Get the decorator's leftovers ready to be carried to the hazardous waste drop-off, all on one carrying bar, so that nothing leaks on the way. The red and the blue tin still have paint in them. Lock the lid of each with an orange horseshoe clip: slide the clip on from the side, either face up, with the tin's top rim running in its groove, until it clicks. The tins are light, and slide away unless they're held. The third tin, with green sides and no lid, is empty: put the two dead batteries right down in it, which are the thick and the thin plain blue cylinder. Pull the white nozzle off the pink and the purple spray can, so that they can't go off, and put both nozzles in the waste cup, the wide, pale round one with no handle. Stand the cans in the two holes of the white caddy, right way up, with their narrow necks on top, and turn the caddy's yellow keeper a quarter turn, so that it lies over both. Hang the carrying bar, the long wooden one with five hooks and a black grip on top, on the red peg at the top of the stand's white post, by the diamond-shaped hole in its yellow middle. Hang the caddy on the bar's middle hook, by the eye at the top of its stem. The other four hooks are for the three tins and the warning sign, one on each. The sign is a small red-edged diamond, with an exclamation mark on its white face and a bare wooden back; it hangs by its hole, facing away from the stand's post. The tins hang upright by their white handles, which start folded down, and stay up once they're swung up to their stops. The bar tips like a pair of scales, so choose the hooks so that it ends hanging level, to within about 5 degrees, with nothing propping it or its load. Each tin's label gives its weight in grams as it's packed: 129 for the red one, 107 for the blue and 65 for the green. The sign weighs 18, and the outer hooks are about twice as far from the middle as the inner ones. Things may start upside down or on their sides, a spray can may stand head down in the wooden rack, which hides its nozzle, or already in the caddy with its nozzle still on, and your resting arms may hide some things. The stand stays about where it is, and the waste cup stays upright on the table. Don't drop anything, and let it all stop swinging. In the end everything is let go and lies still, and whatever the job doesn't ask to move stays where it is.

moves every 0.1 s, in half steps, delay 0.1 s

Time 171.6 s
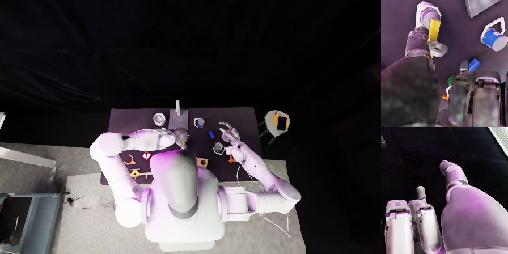C568 R553751352413462532494444418049e621724251 L490780347495590542593489534078e411686300

hold
hold
R499512504506492485528
R496526505513486470528
R496538505517480457514
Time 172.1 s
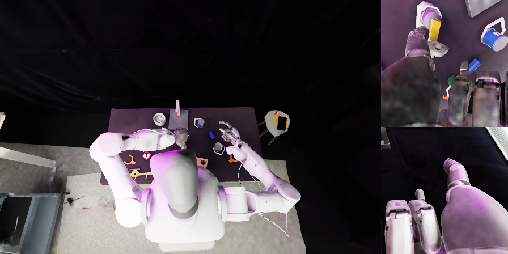C568 R553753353408471525493449415074e620725252 L490780347495590542593489534078e411686300

R498546508520474447500
R497548510523474444500
R497548510523474442500
R497548510522474442500
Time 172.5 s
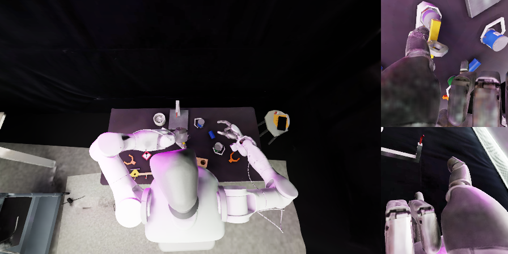C568 R552764354401510504493467406075e619727257 L490780347495590543593489534078e411686300

R497548510521474444500
R495548509523472444500
R495548509523472444500
R495548509523472444500
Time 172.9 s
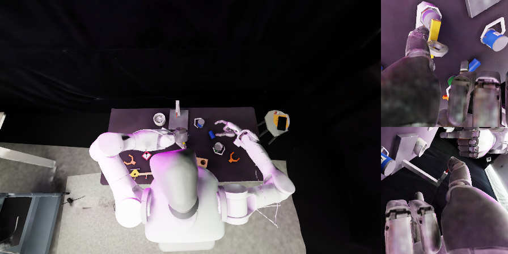C568 R551775355415552490502484401075e617728263 L490780347495590543593489534078e411686300

R495548509523474442500
R495548509523474442500
R495548509523472444500
R495548509521472444500
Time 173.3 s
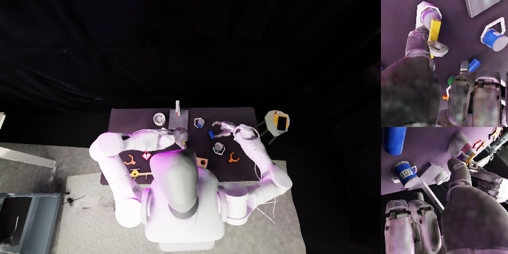C568 R551787357448585487519497402075e615728269 L490780347495590543593489534078e411686300

R493548508521472444500
R493546508522474446500
R493544508521476450500e486494531
R496532507516482461500e488494528
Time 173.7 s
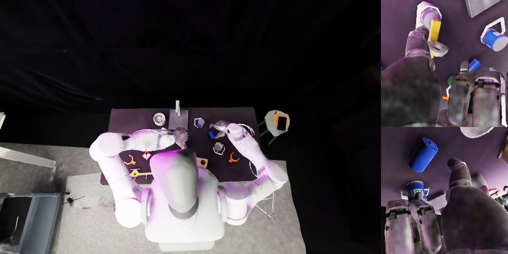C568 R550797359489599496538500407075e612729275 L490780347495590543593489534078e411686300

R496520505512486472500
R498512501506492487500
hold
hold
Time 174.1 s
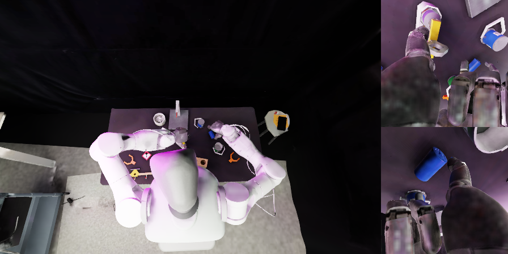C568 R549800359501600501543500410075e610729278 L490780347495590543593489534078e411686300

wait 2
R500522500
R502544501500502500500
R501550498
R502546501
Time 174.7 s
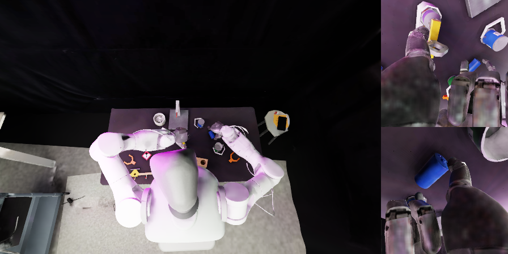C568 R550807359501600501543500410075e609731278 L490780347495590543593489534078e411686300

R500526500
R498506499e498494506
Re500492506
hold
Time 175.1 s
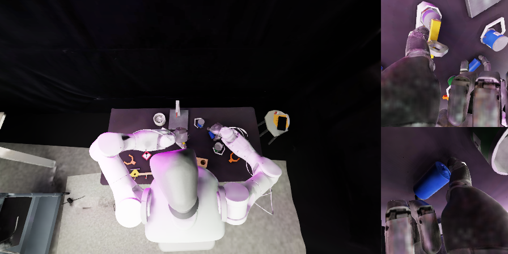C568 R550810360501600501543500410075e608732279 L490780347495590543593489534078e411686300

hold
hold
R502502501500500500460
R502502501500500500460
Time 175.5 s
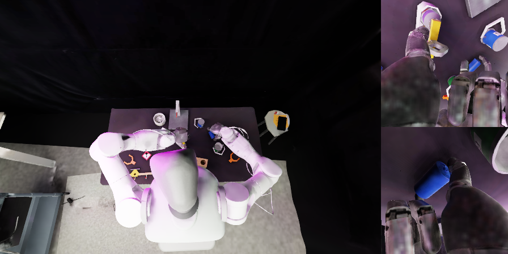C568 R550810360501600501543500410057e608731279 L490780347495590543593489534078e411686300

R500500500500500500460
R498500499500500500460
R500500500500500500460
hold
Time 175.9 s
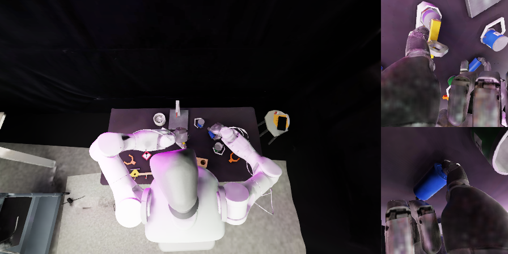C568 R550810360501600501543500410056e608731279 L490780347495590543593489534078e410685300

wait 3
R498472499 L484482506488494490476
R499444498 L468466509479490479476
R476432491507498519490 L470462510471482472490
R454432480514496536490 L475466505462478472500
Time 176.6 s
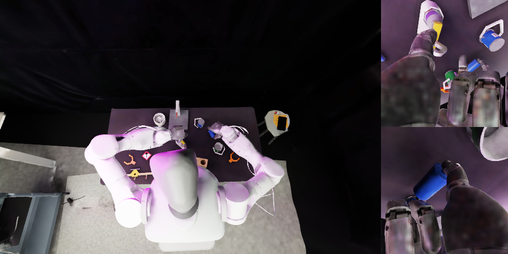C568 R547800359495600503543505410056e611728277 L485775348504596528588484544054e404686296

R436432468522492546490 L485468502455474470500
R427426466526490552490 L490472499449472468500
R426428461531488551490 L492478498447472469500
R427428459536486548490 L494480498447470469500
